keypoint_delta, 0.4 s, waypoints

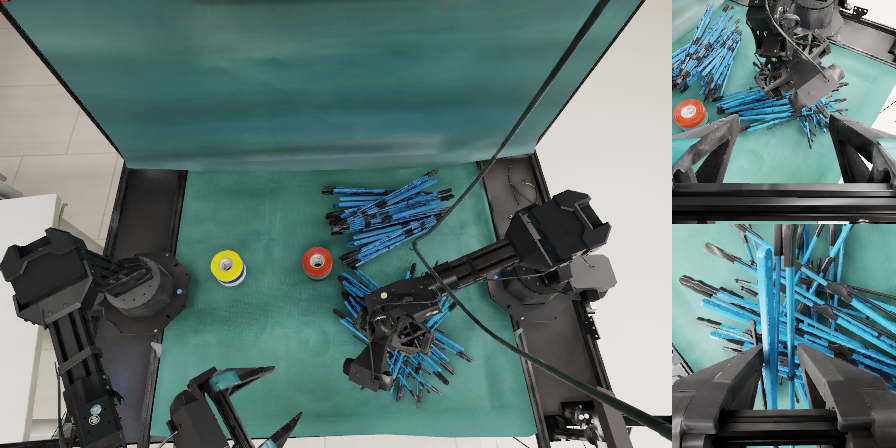R 142 851 134, 35 93 -13, -85 37 38, 20. L -77 615 25, 74 43 51, 57 -1 -82, 70. Camera 980, 0 90 43, 100 0 0

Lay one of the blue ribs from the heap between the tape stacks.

R498488499477511507511495492 L500500500503500497498500504
